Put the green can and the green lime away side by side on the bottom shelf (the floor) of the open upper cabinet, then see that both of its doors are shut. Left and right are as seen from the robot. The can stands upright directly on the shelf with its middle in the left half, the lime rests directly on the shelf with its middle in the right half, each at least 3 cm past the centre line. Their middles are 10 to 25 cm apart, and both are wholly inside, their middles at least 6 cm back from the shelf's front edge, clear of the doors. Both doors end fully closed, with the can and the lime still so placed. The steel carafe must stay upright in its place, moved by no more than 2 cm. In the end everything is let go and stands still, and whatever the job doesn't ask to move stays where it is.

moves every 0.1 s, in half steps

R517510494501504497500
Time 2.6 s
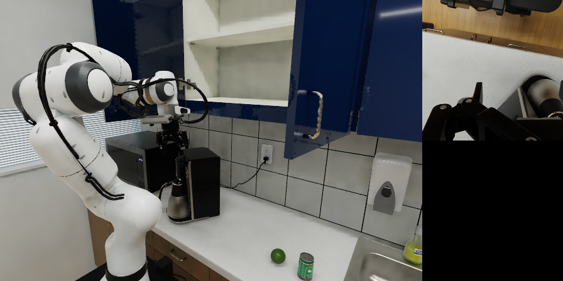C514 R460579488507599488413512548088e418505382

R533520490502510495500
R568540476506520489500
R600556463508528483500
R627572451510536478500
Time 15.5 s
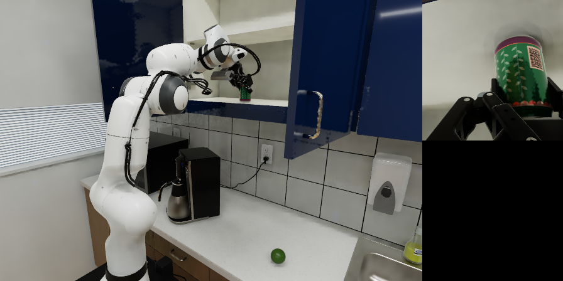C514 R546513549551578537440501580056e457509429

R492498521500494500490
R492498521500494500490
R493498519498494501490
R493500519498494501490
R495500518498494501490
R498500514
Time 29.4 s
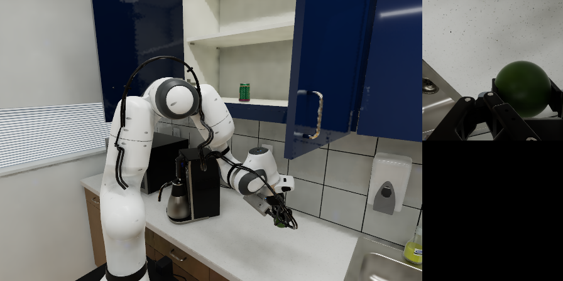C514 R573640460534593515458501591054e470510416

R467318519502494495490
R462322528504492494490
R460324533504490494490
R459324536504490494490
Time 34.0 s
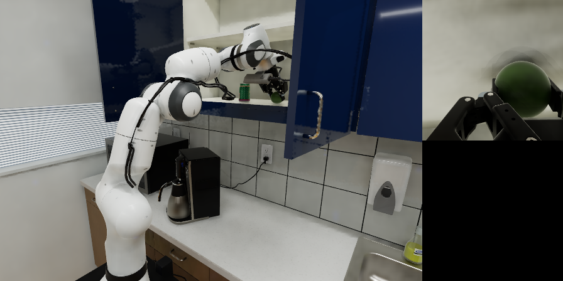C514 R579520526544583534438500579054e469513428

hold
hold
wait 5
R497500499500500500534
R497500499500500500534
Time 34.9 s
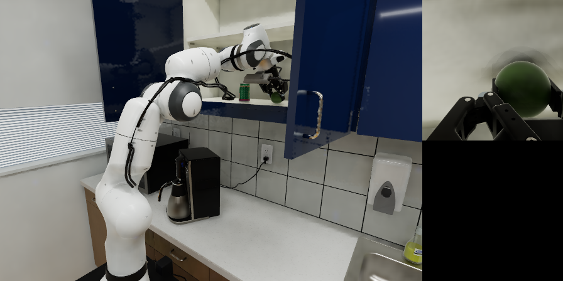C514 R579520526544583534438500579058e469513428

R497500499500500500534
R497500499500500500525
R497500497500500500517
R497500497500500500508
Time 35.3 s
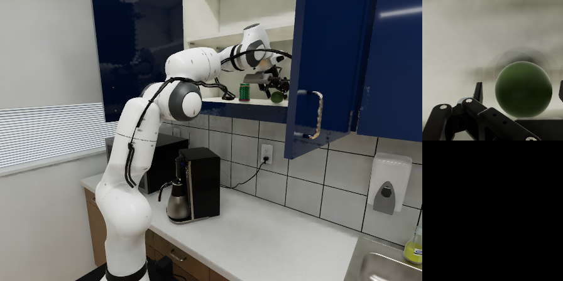C514 R579520526544583534438500579088e469513428

hold
hold
hold
hold
hold
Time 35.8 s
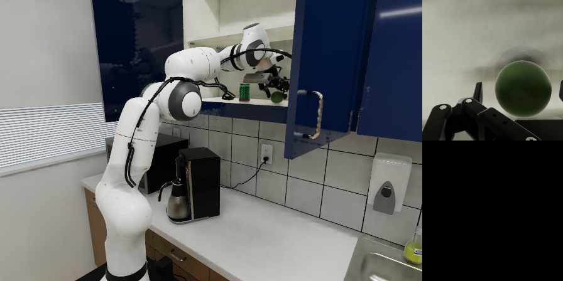C514 R579520526544583534438500579088e469513428

hold
hold
R490496492
R482490484
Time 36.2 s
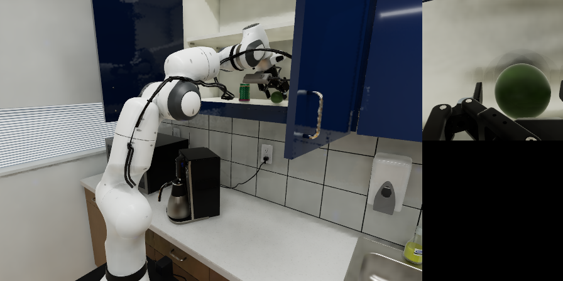C514 R578520526543584534438501578088e468512427

R471482476
R464478470
R459476464
R456478461
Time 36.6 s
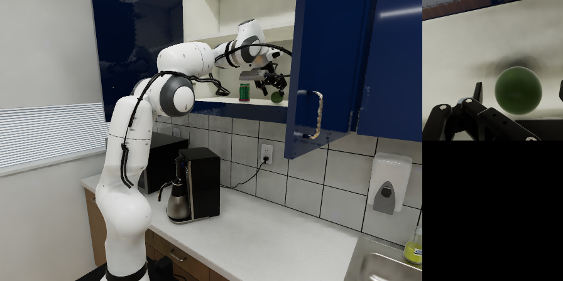C514 R574517522544583533438502578088e463509424

R450472448504496498500
R445468437505492498500
R441454408510482493500
R440442382513472490500
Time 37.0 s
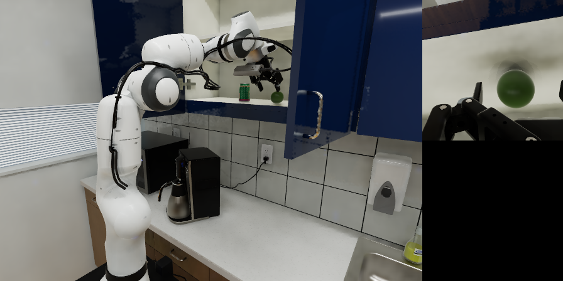C514 R567510513544581537435501576088e453505415

R438440355514468487500
R435444338515468484500
R428458333515472484500
R424472334515476484500
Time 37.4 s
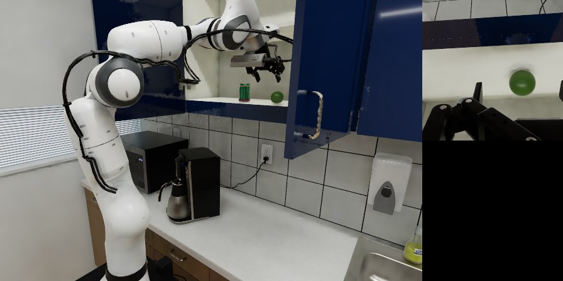C514 R559500490544576549426500567088e436501400

R424486339514482487500
R425494341512486488500
R427498344513488490500
R428498346513488490500
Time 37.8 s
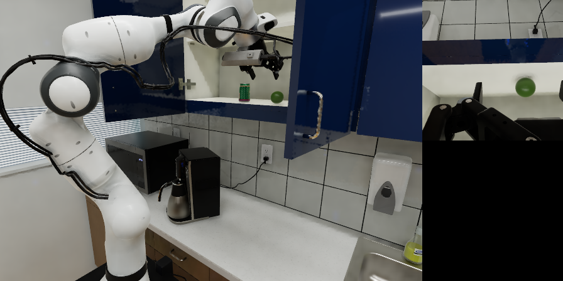C514 R549498464545571554423500564088e418505386

R428496346513486490500
R425494345513486490500
R426492351511486491500
R428490357511486491500
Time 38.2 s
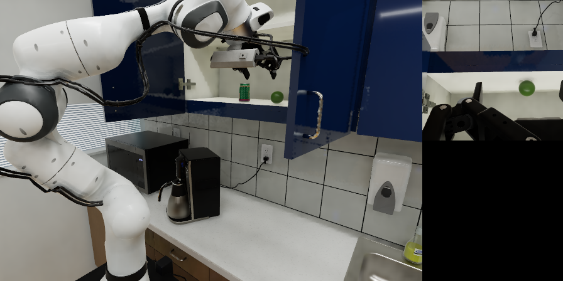C514 R540498439547565560421500562088e405512374

R431488362511486491500
R435486363511486491500
R439486361509488491500
R442486359508490490500
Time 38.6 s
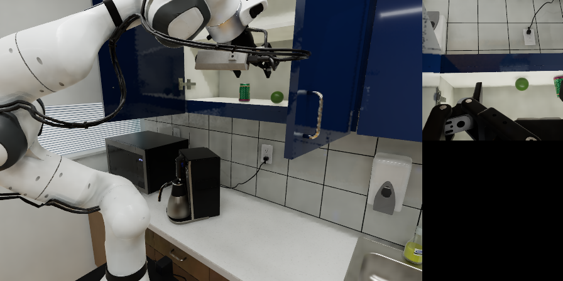C514 R530497418546559566419498558088e396521365

R451486364505490491500
R461488371503492492500
R480488384501492493500
R497484396501494493500
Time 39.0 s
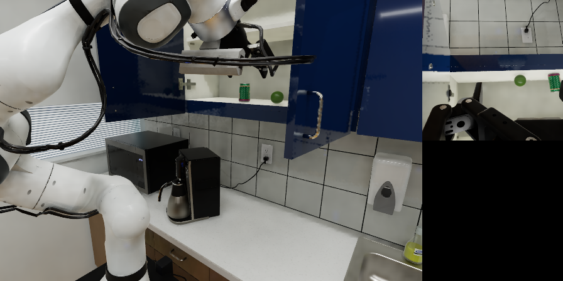C514 R524497401546555570417498556088e392528360

R514482406499494494500
R528480412498494495500
R541478417496492495500
R553478419496494495500
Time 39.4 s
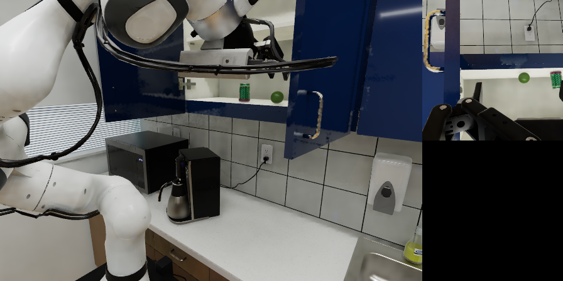C514 R526498387547552572417498556088e394529356

R572478417495494498500
R587480416493496499500
R600480415491496500500
R606480414490496498500
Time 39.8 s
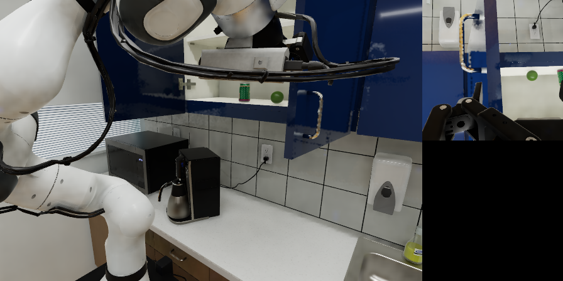C514 R536498375546550573416498555088e404527351

R607478416490498498500
R606476414488498499500
R601474428488498499500
R597472443488498497500
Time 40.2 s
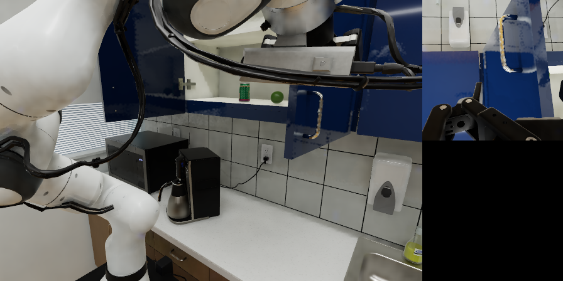C514 R550499365545550574416497554088e418523348

R590472475488498497500
R581472500488500497500
R569474526486500498500
R560474541488502497500
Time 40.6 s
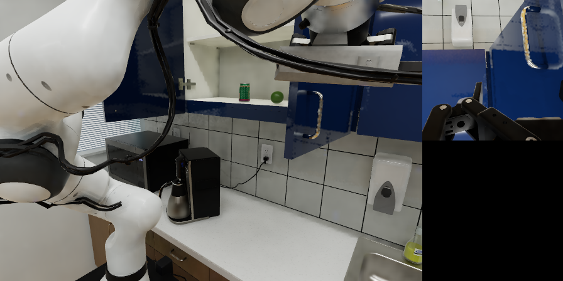C514 R560498366544551574415496552088e428521347

R555474543487504495500
R550474543489504496500
R537474527491504495500
R526474514494504496500
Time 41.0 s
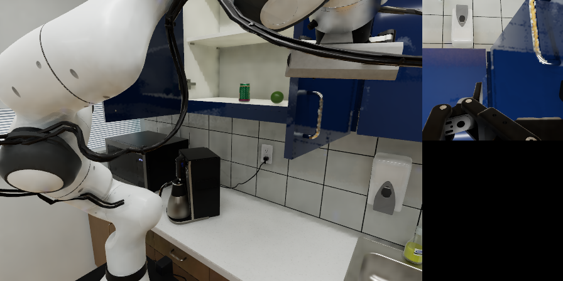C514 R566498373543553573415498552088e432519350

R519474502496504495500
R514474496498504496500
R514474496498504496500
R514474496498504496500
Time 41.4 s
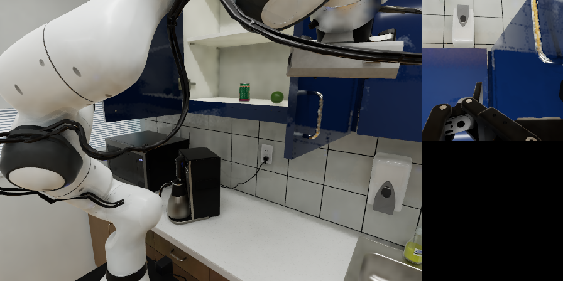C514 R566498373544553572415499553088e432519350

R512476497
R511480499
R510488502
R505496502
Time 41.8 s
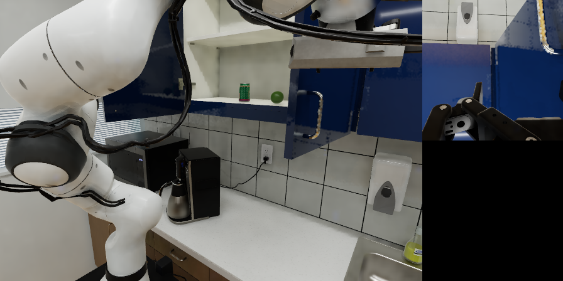C514 R568495373546553571416501554088e433518351

hold
hold
R497502497
R495502498
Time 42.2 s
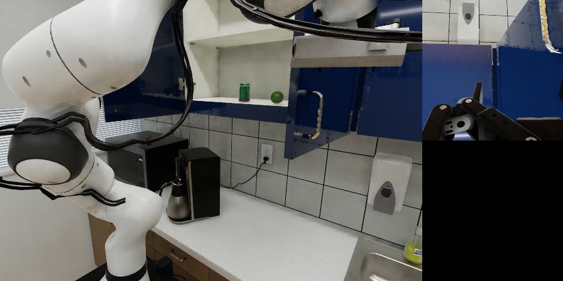C514 R568495373546554571416501554088e434517352

R496502500
R495502502
R495502502
R495502502
R495502502
R485502511
R477502522
R467502533
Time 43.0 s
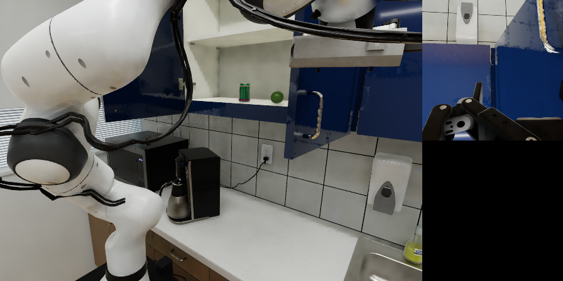C514 R567495374545553571415501553088e433517352

R457504541
R450504554
R446504564
R439506587502506499500
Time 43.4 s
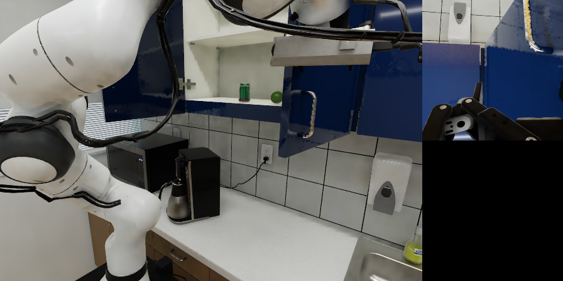C514 R560494381544554571415501552088e426517353

R433506603504508498500
R429508623504508498500
R425512633502508499500
R428514645503510501500
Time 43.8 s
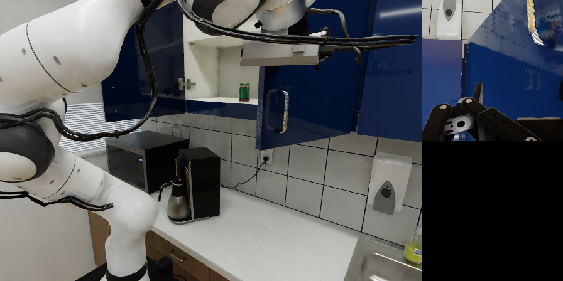C514 R552493396546554571415502553088e416518355

R434514649503510501500
R444516653504510500500
R453516653504510498500
R467518654502512499500
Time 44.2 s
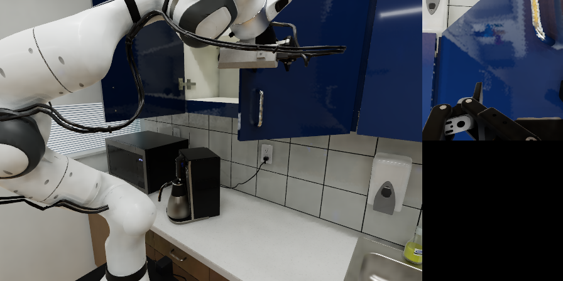C514 R542493422547554570416501555088e408519358

R477518651502512499500
R490518652502512499500
R503516650500512500500
R522516648500512500500
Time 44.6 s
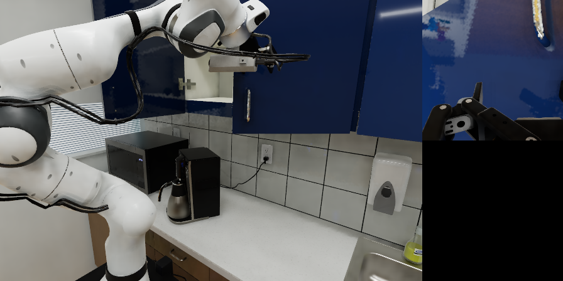C514 R538493445548553570417501556088e407517363

R534514652500514500500
R549514651500514500500
R559512653500512500500
R571508650501512502500
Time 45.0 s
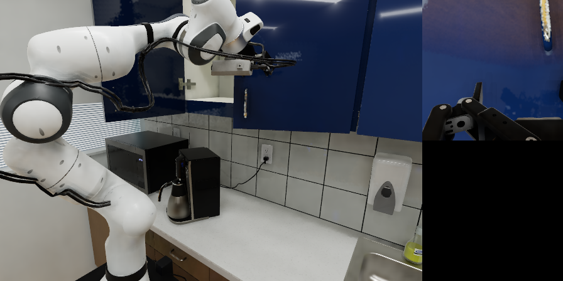C514 R542495468551553568420501559088e413510371

R578502647501510502500
R584496635500510500500
R588494625500510500500
R584494607500510500500
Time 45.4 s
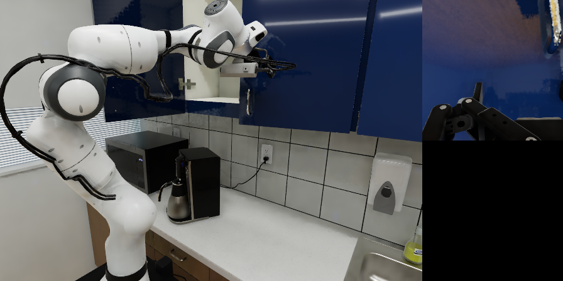C514 R550496485552554567421501561088e422505382

R577492592502508499500
R565492571501508497500
R554490555501506497500
R542490538501506497500
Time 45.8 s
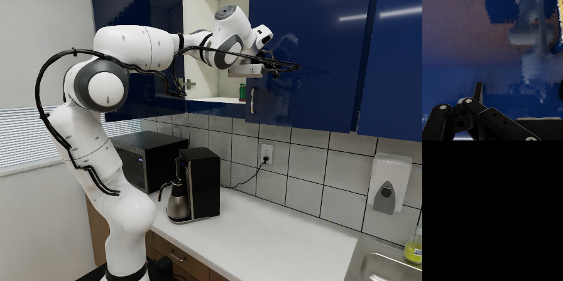C514 R558496497553554566422501562088e431502391

R534490526501506497500
R527492521501506497500
R524494518
R519498513
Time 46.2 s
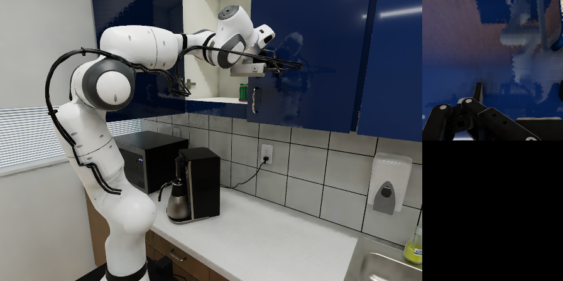C514 R561495500553554565422501563088e434501394

R518498510
R517500508
R516498506
R516500506
R513500505
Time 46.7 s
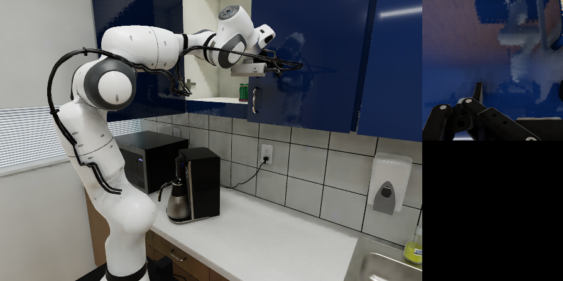C514 R561495500553554565422500563088e434501394

R513500505
R512500501
R508500498
R505500498
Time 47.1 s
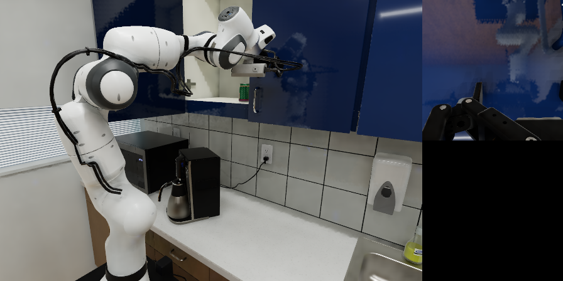C514 R562495501555553565423501564088e435501395

R505500498
R504502498
R504502498
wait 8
R493502490
R484502479
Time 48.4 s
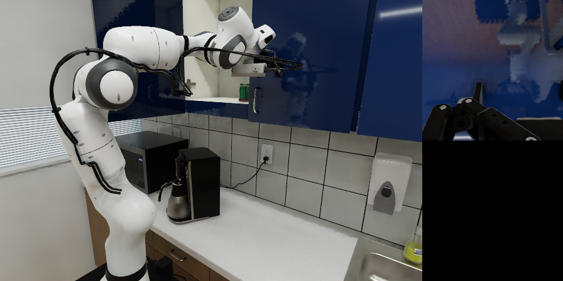C514 R562495501555553564423501564088e434501395

R462502465
R440502450
R401506442
R368510437
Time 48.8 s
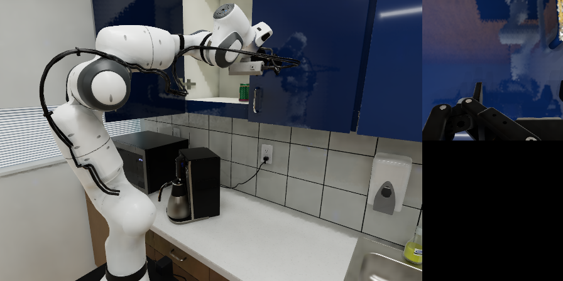C514 R558493497556552564424502565088e430502392

R332516445
R310522455
R297528461
R296532461
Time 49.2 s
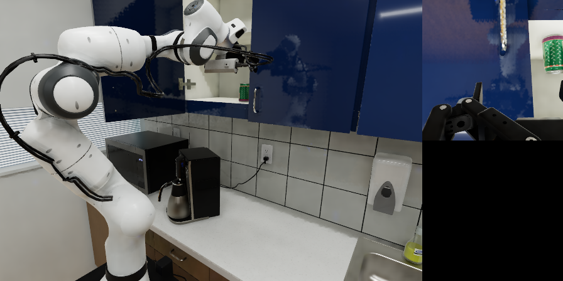C514 R534491495556551565423502564088e415506382

R300534462
R305536459
R310536459
R314534459497504503500
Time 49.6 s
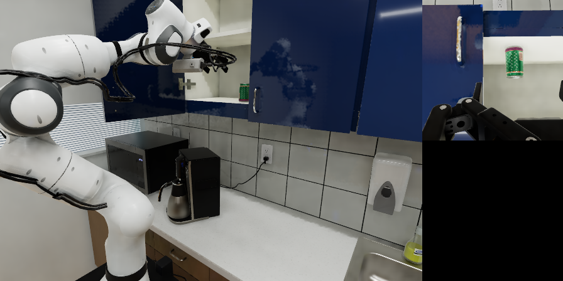C514 R505491494555552566423501563088e400515373

R318532458497504503500
R322532458496504502500
R325530459496504502500
R326530461
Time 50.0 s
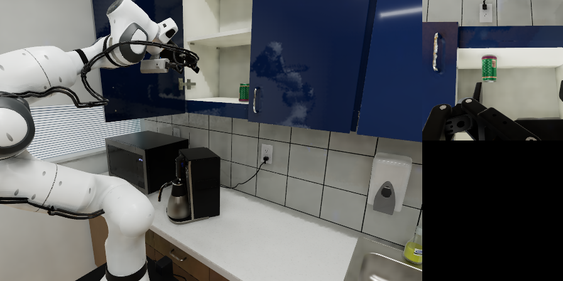C514 R478492493555552565423502564088e389526367

R328528464
R326526465
R325524468
R321518469
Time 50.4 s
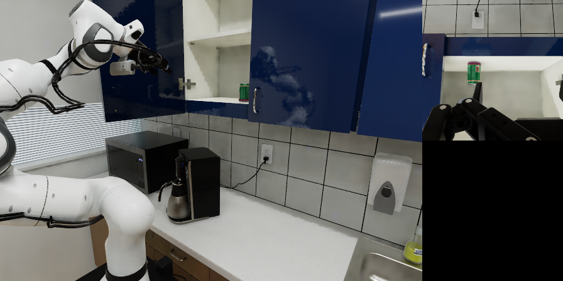C514 R452493491557552564424503565088e381536363

R322516471501500506500
R323514473501500506500
R324512475499500507500
R324512475498500505500
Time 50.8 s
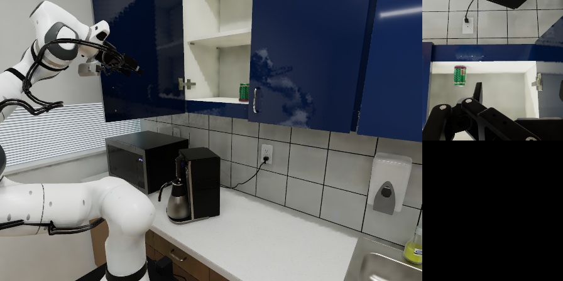C514 R426494490558551564425503566088e377543361

R325510479498500505500
R325508483498498505500
R332506498498500505500
R339504514498500505500
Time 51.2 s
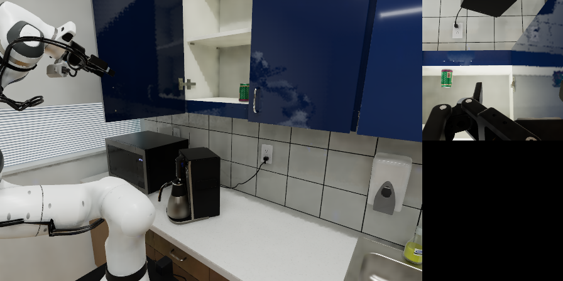C514 R399495490557551565424502565088e374545363

R355504538498502505500
R368502558496502506500
R382500578494500507500
R391496589494500507500
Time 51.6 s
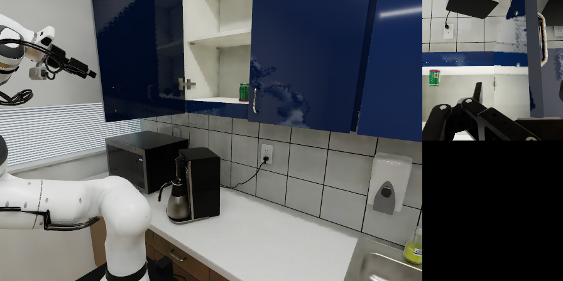C514 R379496499558549565425502566088e370544373

R396494594493498508500
R396494594493498508500
R398494590493498508500
R400494585494498507500
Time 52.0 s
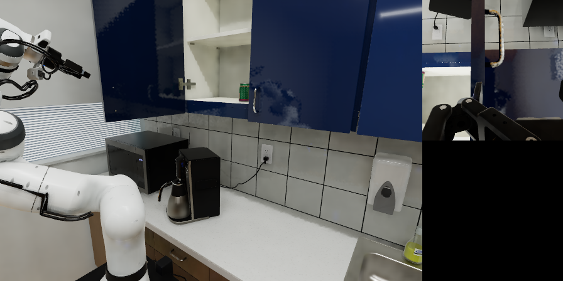C514 R366496515558550564425501567088e368539390

R421494578494498507500
R441496569494496505500
R476498557494496505500
R499500547494496505500
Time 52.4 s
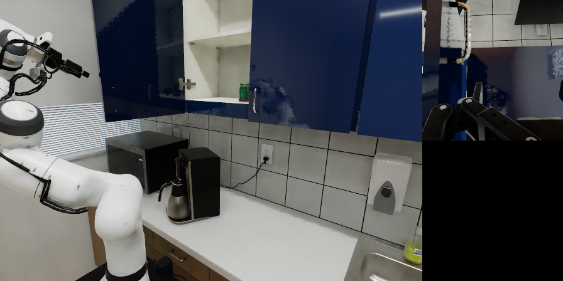C514 R361495528558550564426501567088e370535404

R520504535494496505500
R530506528493496503500
R533508524495494502500
R535512524494494501500
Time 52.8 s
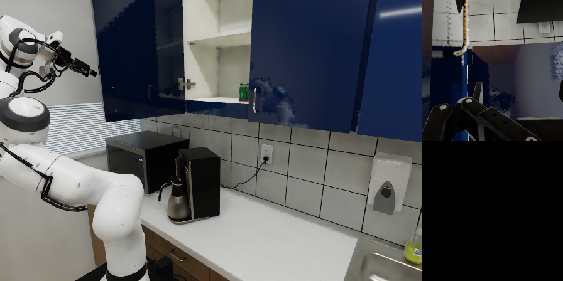C514 R367494532558552563427499568088e371533408

R522514514493492499500
R507516506493492499500
R495514498494492496500
R489514494494492496500
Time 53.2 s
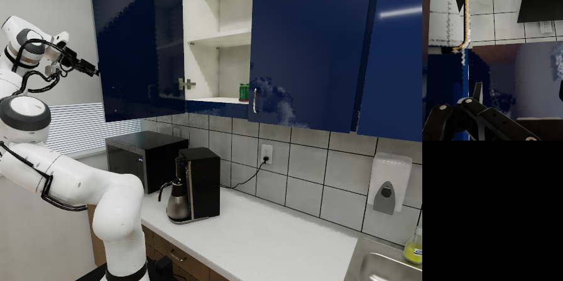C514 R370494535557552563427498568088e372533408

R488514492494492496500
R489514494494492496500
R490512493495494498500
R496508495
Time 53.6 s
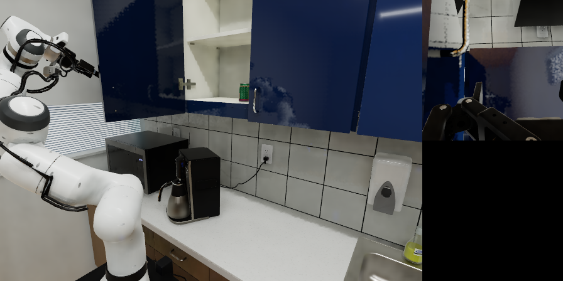C514 R369495534555554564424501565088e372533407

R501504497
hold
R504498498
hold
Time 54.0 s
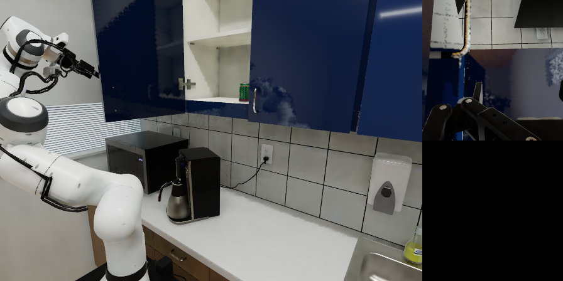C514 R369496534555554564424501565088e371533406

hold
hold
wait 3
R510500493
R519500485
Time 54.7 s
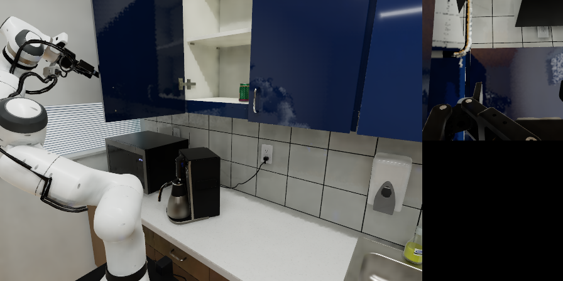C514 R370495533556553563425501566088e371534405

R528500474
R533502465
R536504457
R539506451
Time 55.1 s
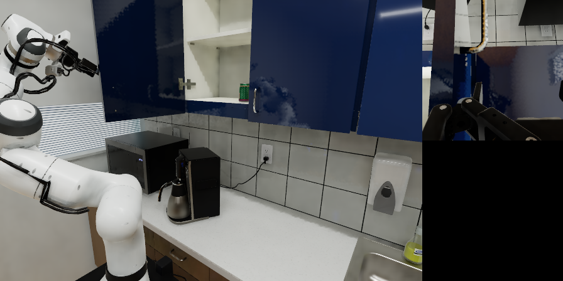C514 R374494529556553564425501566088e370534400

R552508445
R565510440
R588512429
R605514421
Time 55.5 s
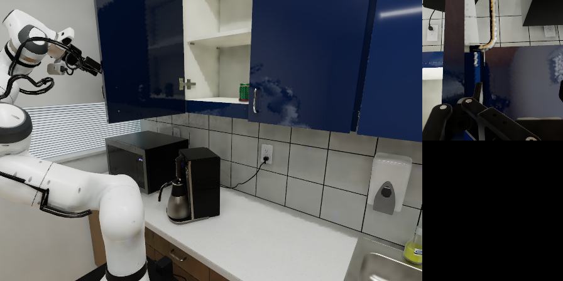C514 R381493522554554564424499565088e370535392

R622516416
R635516414498502495500
R647518422498502495500
R654522428498502495500
